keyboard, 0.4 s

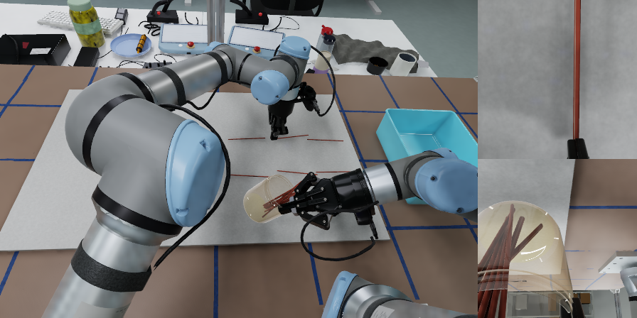R 138 543 293, -86 50 -6, 6 -1 -100, 4. L 163 670 625, 2 100 -4, 20 -4 -98, 2. Camera 711, 6 79 62, 100 -7 0

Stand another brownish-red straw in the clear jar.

R> x4 L> d3 r34 s59 k12 q18 x1
